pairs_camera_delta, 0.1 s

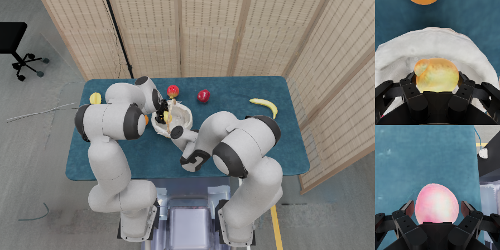R 63 180 1297, 34 45 83, 0 88 -48, 85. L -129 -47 1363, 28 51 82, 21 -86 46, 69. Camera 1268, 1 -47 -88

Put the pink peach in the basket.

R: position x=+1 y=+1 z=+4 rotation rx=+0.3 ry=+0.0 rz=-0.1 grip=+1 | L: position x=+2 y=+2 z=+5 rotation rx=+0.1 ry=+0.1 rz=+0.0 grip=-40
